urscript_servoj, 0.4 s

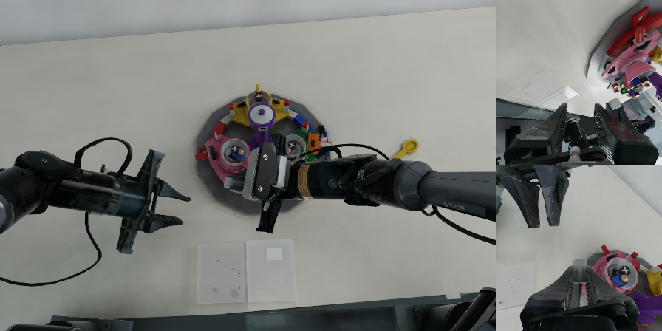R joints 40 99 -40 -63 -29 30, 247 29 118, 25 79 -56, 97 -21 15, 16. L joints 0 86 -33 -59 53 -23, 205 134 120, 5 -67 -74, 84 -37 39, 37. Camera 2 0 695, 43 2 -90, -4 -100 -4
servoj([0.6932, 1.7236, -0.6905, -1.0981, -0.5073, 0.5257]) # right
rq_move(214) # right
servoj([0.0011, 1.4957, -0.5698, -1.0283, 0.9268, -0.4059]) # left
rq_move(161) # left

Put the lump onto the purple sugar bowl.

servoj([0.7452, 1.8314, -0.6427, -0.8916, -0.6109, 0.2418]) # right
rq_move(255) # right
servoj([0.0296, 1.6347, -0.6032, -1.1649, 1.0049, -0.4576]) # left
rq_move(160) # left
